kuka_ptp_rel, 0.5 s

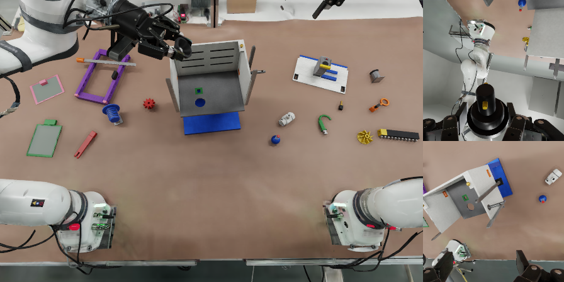R joints 10 0 12 -82 29 80 42, 433 -191 551, -24 40 -88, -29 -90 -33, 81. L joints -5 -11 -18 -122 -74 95 -85, 361 92 498, -33 -90 -30, 93 -26 -26, 52. Camera -51 23 935, 35 0 -94, 0 -100 -1

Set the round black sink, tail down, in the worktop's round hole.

R: PTP_REL {A1 3.26, A2 1.84, A3 3.00, A4 1.22, A5 3.71, A6 5.87, A7 7.30}
R: GRIP(76.1)
L: PTP_REL {A1 -1.76, A2 1.17, A3 -1.20, A4 -1.74, A5 -11.71, A6 4.40, A7 -2.03}
L: GRIP(11.6)
